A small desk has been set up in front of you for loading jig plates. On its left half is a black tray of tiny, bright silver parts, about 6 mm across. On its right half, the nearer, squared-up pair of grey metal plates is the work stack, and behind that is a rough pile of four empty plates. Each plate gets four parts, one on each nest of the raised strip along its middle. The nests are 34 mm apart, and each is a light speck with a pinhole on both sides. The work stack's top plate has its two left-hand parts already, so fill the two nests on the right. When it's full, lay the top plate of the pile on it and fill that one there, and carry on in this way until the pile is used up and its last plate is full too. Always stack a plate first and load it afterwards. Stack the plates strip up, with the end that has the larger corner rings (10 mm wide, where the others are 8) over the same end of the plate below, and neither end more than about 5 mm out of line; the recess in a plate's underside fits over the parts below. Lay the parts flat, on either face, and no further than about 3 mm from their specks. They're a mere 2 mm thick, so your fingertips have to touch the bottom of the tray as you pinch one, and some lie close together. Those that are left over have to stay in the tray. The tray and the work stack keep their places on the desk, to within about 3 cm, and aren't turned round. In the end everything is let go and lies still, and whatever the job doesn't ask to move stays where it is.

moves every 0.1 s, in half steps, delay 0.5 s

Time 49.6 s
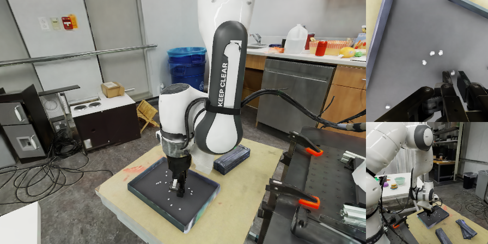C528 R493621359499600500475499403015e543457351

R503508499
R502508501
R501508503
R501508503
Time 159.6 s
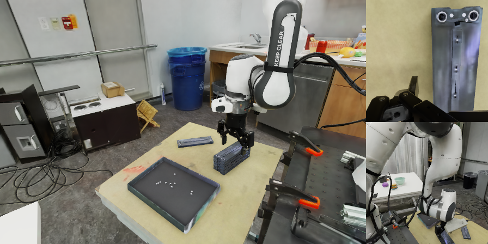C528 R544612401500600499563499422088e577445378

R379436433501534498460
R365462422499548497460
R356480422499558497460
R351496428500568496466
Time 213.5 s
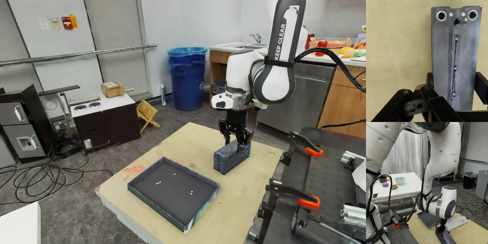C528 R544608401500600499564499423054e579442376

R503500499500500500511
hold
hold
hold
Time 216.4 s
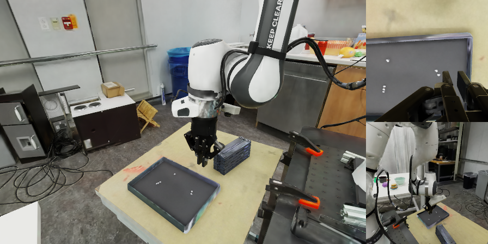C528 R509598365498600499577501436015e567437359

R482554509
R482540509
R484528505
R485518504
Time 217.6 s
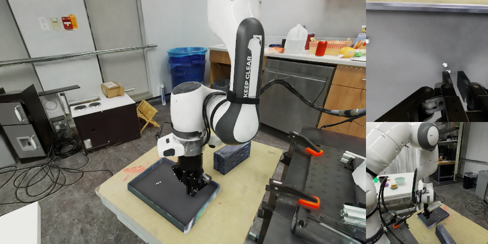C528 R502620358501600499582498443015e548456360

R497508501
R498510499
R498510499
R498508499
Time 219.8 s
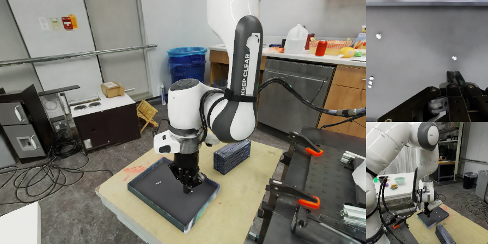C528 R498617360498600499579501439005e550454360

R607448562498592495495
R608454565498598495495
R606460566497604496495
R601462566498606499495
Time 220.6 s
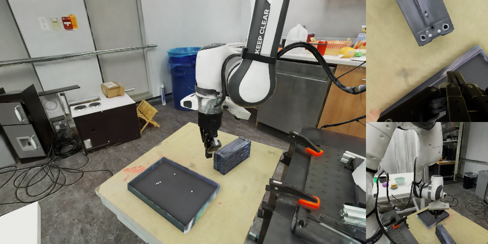C528 R519600382499600500519500402005e569437362

R594482562499574502495
R593486560499566502495
R584496551497556501495
R575506542497548501495
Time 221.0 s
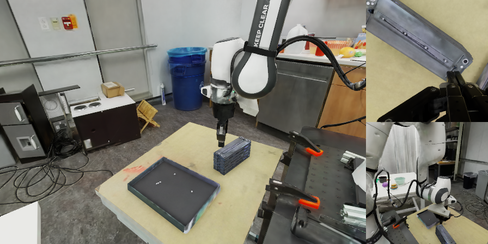C528 R532599394500600500468500405005e574435364

R551518523497534501495
R531528509497520501495
R515532496497512501495
R505532494496506500495
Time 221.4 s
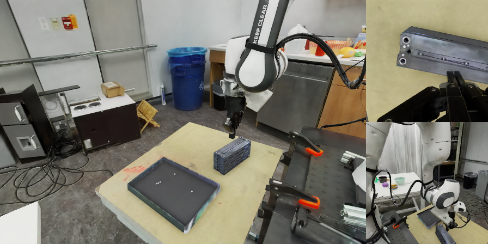C528 R544598406500600501436500423005e579434367

R504522493496506500495
R504512496
R504506497
R504502496
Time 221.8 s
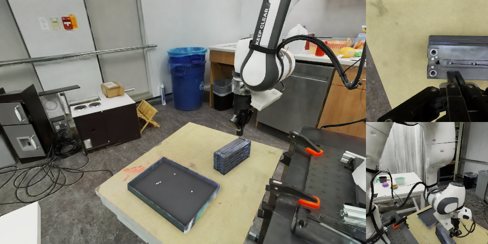C528 R552600412500600501425501434005e581436370

R504500496
R505500494
R504502493
R504504493
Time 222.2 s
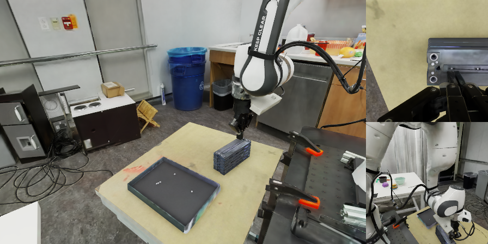C528 R552603411500600500424500435005e580438372

R502504492
R502504492
R501504494
R500504496
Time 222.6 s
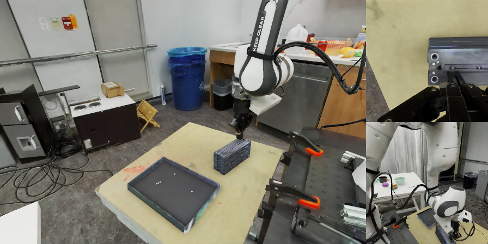C528 R552604412500600500423500437005e580438372

hold
hold
hold
hold
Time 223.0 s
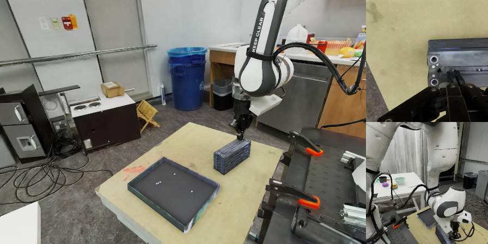C528 R553604411500600500422500437005e579439373

R498500499501496503514
R500500500501496503511
R502500501500498500510
hold
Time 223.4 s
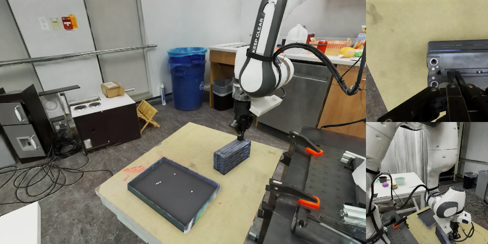C528 R553605411500600499422500437005e579439373

hold
hold
hold
hold
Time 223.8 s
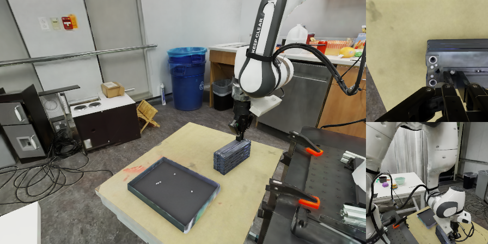C528 R552605411500600500423499436015e579439373

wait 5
R501470498
R499444497
R470428467
R437418437
R408432403
R389452382
R381472371
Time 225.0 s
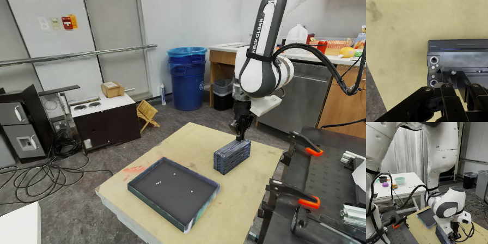C528 R552604411500600500423499436015e580439372

R381488371501506498500
R384502378501508498500
R385510385501508498500
R387530395501508498500
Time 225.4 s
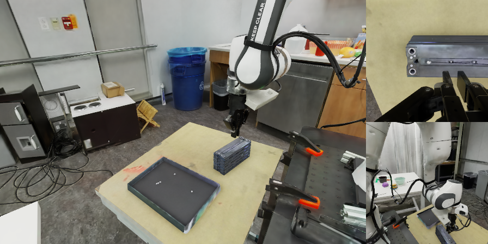C528 R544597404499600499425499434015e579433365

R386548401501508498500
R395580414501508498500
R404606428502508496500
R428616455503508499500
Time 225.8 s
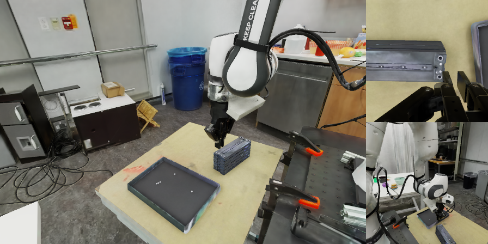C528 R525595385499600499425498434015e570432355

R446618478503508499500
R465602498504506500500
R476582508504506502500
R479560512504506502500
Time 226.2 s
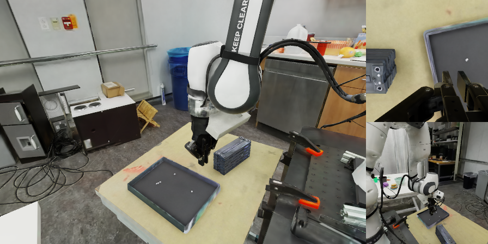C528 R510600368499600498425498434015e560436349

R482544509504506502500
R481528506504506502500
R484518505505506503500
R485512504505506503500
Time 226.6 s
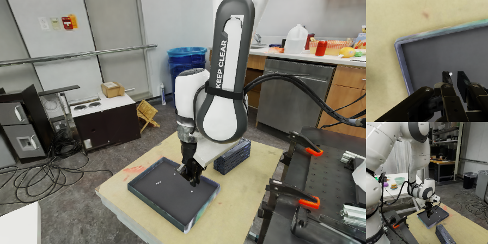C528 R504614362501600498425499434015e548448348

R487508504505504503500
R487508503504504502500
R487508503504504502500
R490508502
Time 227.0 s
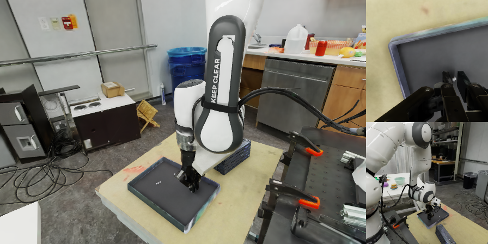C528 R504620363501600498424499435015e545453350

R493508501
R496508500
R500508500
R502506501
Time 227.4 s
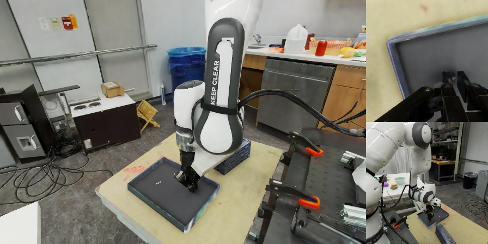C528 R503621363500600498424499435015e544454350

R502506501
R502504501
R500504500
hold
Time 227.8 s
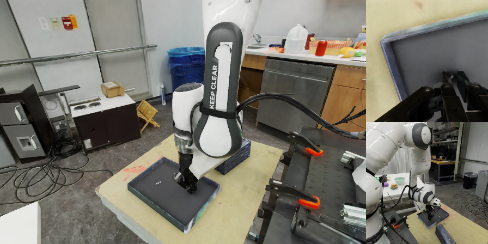C528 R502622363500600500423500436015e543455349

hold
hold
hold
R500502500500500500484
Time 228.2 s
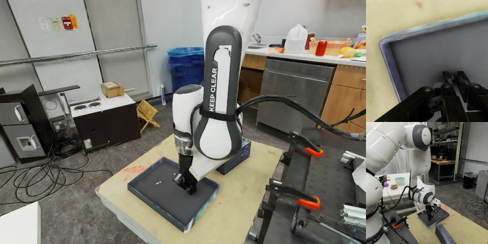C528 R502623363500600500423500436015e542456349

R500502500500500500484
R500502500500500500487
hold
hold
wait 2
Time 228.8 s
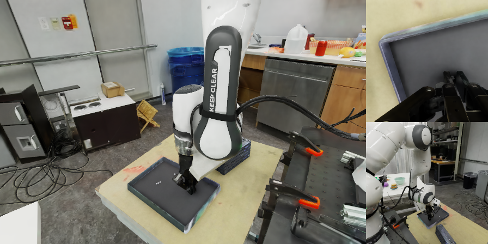C528 R502623363500600500423500436009e542456349

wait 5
R500472500
R502444501
R516402512
R534360526
R574350553
R609352577
R641378595497496496496
R655404602496494496496
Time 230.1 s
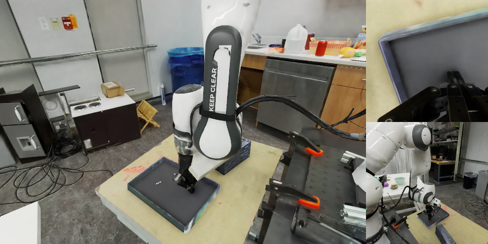C528 R501622364499600500423499436004e543455348

R660430600496494496496
R655446597496492496496
R646458593497492496496
R639466589496490498496
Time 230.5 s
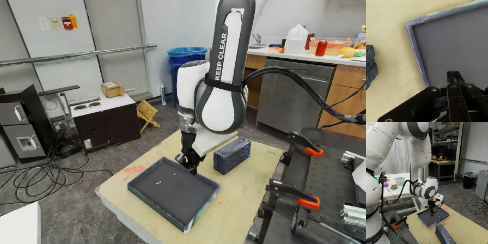C528 R506607372498600501421499438004e553444350

R618480572496490498496
R598492558498490499496
R566504533498492499496
R540516513498492499496
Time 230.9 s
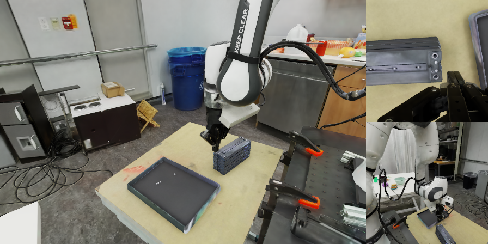C528 R527600390499600501420499439004e567436358

R520522501498492499496
R512524499500490500496
R508516502500490500496
R506508505500492500496
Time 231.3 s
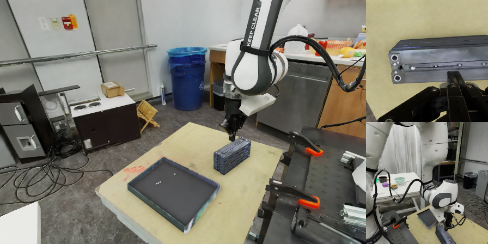C528 R543599403499600500420500439004e576435365

R507500508500492500496
R507494508502492501496
R508492506502492501496
R508492506502492501496
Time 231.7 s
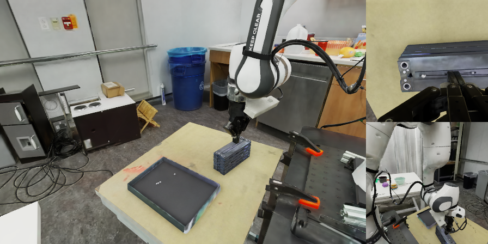C528 R546603403500600499421499439004e576437368

R509494504500494500496
R508496502
R506498501
R503500499
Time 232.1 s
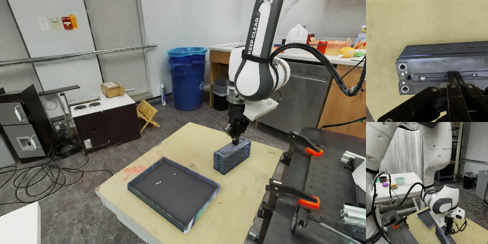C528 R546604404500600499421499439004e575438369

hold
R500502496
R500502496
R500502496
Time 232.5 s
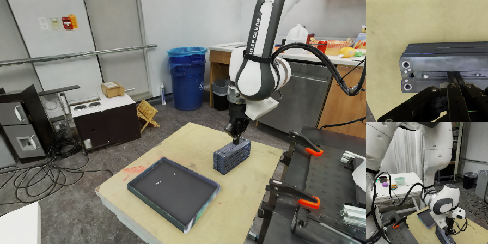C528 R547604404500600500423500437004e575438370

R500502496
R500502496
R500502496
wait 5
R498500499500500500514
R498500499500500500512
R500500500500500500511
hold
hold
hold
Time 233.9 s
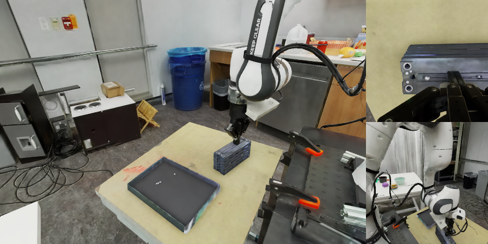C528 R547605404500600499423499436004e575439370

hold
hold
hold
hold
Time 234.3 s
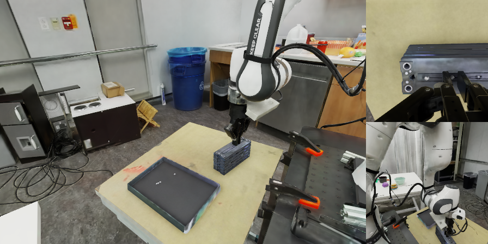C528 R547605404500600499423499436016e576438369

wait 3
R500474500
R500446500
R462430486500492500500
R428420469500484500500
R393430449499470497500
R373448437497460496500
R359468432498448495500
R355484437498440495500
R355498441501428494500
R354510447501418494500
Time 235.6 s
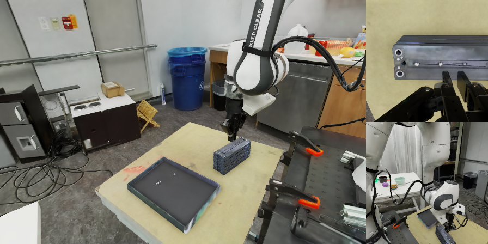C528 R541599403498600500426498433016e577435366

R355526450501410494500
R354538452499408493500
R355556455499410493500
R355568455499414493500
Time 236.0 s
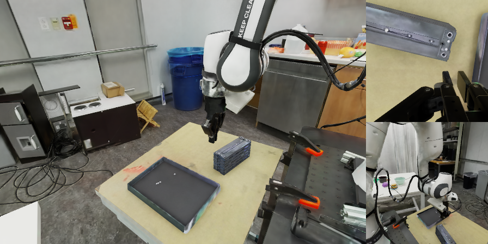C528 R520593392497600500446498416016e572433360

R369590462498424495500
R385608467500434496500
R417610479500446496500
R443606489501454494500
